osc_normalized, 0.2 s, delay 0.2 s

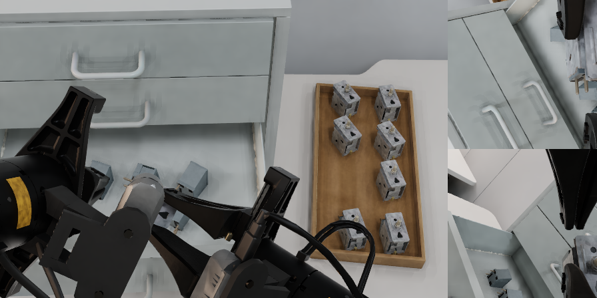R 289 34 287, 62 78 -5, 60 -43 68, 25. L 312 95 303, 63 -29 -72, -59 44 -68, 2. Camera -1 -3 765, 60 -1 -80, -1 -100 1

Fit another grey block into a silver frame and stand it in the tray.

[0.000, 0.000, 0.000, 0.000, 0.000, 0.000, 1.00, -0.005, -0.049, -0.023, 0.000, 0.000, 0.000, 0.97]
